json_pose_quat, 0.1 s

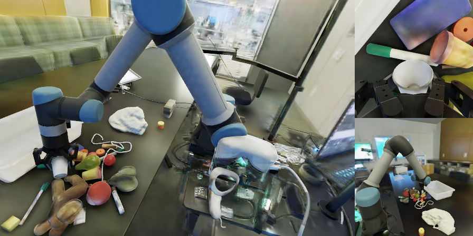R 514 324 30, -2 11 -99, -75 -66 -5, 49. Camera 39 666 592, 15 -84 -53, -95 -27 15
{"arm": {"position": [0.514, 0.324, 0.030], "rotation": [0.044, -0.910, 0.411, 0.031], "gripper": 0.049}}

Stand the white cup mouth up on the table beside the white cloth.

{"arm": {"position": [0.513, 0.324, 0.034]}}
